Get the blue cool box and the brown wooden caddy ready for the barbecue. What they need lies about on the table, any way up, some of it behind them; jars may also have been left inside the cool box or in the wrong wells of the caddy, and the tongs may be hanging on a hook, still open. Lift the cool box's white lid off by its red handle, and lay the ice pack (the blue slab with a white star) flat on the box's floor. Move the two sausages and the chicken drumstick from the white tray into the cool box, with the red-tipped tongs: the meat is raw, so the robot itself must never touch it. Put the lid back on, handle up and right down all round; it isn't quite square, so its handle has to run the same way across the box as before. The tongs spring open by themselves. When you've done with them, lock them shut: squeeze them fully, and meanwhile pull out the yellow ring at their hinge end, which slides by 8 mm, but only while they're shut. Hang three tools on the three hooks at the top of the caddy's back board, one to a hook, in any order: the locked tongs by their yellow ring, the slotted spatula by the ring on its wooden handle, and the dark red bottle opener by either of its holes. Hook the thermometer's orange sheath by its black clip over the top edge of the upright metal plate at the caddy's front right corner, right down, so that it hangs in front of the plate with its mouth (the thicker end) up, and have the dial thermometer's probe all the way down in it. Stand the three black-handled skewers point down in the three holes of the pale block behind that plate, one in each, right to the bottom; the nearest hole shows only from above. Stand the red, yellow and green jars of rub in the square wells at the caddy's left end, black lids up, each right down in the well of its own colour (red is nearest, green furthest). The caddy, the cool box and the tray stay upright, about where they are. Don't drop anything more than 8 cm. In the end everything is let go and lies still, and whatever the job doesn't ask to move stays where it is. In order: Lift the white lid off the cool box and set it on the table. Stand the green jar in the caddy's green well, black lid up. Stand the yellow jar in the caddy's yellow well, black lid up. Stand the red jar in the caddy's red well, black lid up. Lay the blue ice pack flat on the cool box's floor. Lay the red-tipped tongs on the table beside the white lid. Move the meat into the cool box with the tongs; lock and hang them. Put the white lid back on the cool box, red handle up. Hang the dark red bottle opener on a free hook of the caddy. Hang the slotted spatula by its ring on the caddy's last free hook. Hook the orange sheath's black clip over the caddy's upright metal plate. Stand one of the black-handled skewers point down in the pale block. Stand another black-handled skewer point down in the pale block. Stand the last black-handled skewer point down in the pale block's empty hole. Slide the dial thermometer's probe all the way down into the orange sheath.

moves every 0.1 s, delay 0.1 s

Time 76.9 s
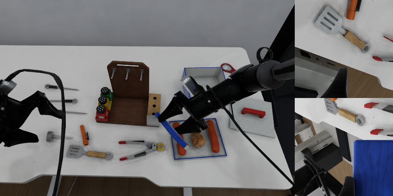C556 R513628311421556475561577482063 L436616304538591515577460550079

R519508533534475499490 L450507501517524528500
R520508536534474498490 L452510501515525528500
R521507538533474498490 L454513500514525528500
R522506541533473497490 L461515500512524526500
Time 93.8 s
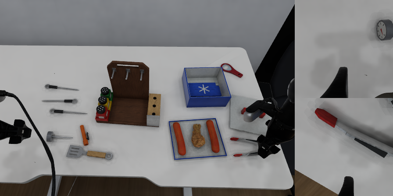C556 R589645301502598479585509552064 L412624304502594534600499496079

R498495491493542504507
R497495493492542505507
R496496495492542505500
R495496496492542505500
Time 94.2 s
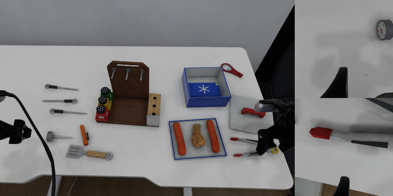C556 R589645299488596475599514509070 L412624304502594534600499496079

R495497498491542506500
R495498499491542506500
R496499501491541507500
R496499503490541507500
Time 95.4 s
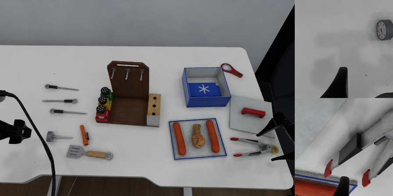C556 R590649303444582492525508403070 L412624304502594534600499496079

R503497509492527508500
R500495505496514505500
R498494502499505504500
R497494501500502503500
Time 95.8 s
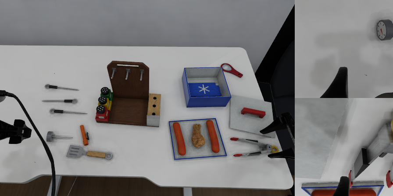C556 R591650306438579501498500400070 L412624304502594534600499496079

R497494501500502503500
R497494501500502502500
R498495501
R499496500
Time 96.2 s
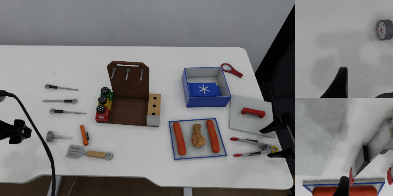C556 R591649306437577502497499400070 L412624304502594534600499496079

R500497500
R500497500
hold
hold
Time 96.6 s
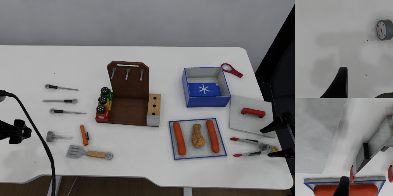C556 R591649306436577502496500400070 L412624304502594534600499496079

hold
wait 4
R491511499
R483521499501499501500
R480526500
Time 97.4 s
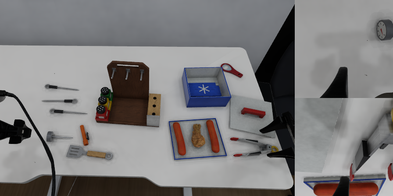C556 R589649306436577503495499400070 L412624304502594534600499496079

R480528500
R485524500
R488521500
R493515500
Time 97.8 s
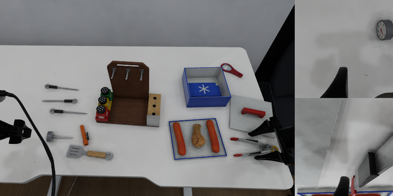C556 R583656306435576503495500400070 L412624304502594534600499496079

R497510499
R499507499
R499506499
R499506499
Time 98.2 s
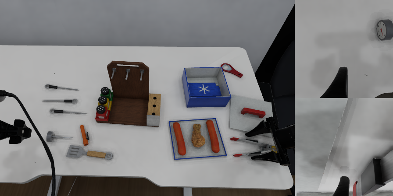C556 R582657306435576504495501400070 L412624304502594534600499496079

R499506498
R499505498500499499462
R500503499500500499462
R500502500500500500477
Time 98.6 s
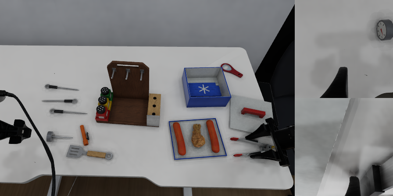C556 R582658306436577503496501400047 L412624304502594534600499496079

R500501500500500500495
hold
hold
hold
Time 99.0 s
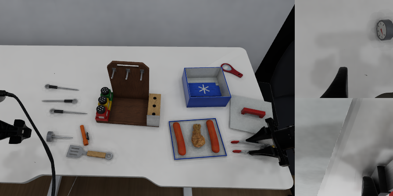C556 R582659306436577503496501400035 L412624304502594534600499496079

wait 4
R500490500
R501478500
R493464498502495495500
R484451495505489491500
R474456489509481485500
R469465485512476481500
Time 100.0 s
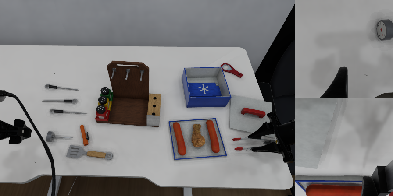C556 R580649306442581502503504400035 L412624304502594534600499496079

R471475483516474478500
R475480483519473478500
R479484487522474479500
R481486490524473481500
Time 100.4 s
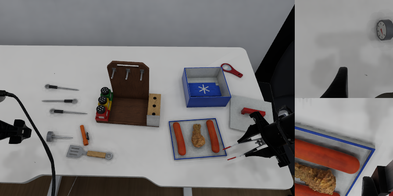C556 R568641299462592500535515407035 L412624304502594534600499496079

R482487496526473483500
R482488501528473484500
R483488507529473485500
R483487511529473486500
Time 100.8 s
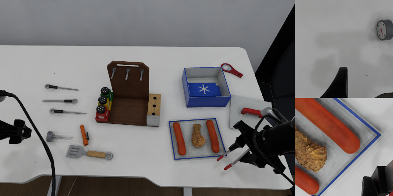C556 R561639295478596515566526429035 L412624304502594534600499496079

R484486516529474487500
R484485518530475486500
R487484520529476484500
R490483521529477482500
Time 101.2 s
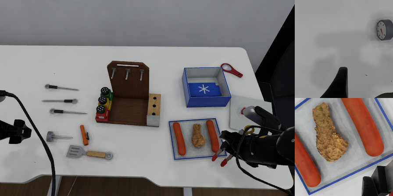C556 R556637298485592536588529462035 L412624304502594534600499496079

R495482519528478479507
R500481517527479477507
R503489514522484479500
R503496511518488483500
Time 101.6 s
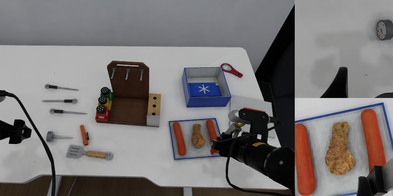C556 R554633302494582557599512494042 L412624304502594534600499496079

R501498509511494491500
R499496507507497497500
R497495506504498500500
R497495504503499501500
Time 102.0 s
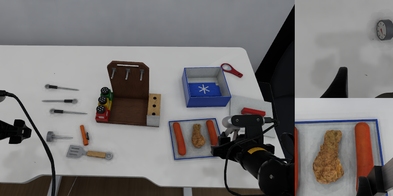C556 R556634304499576564600499503042 L412624304502594534600499496080

R497495504503500501500
R498495504503500501500
R499496504
R499497503
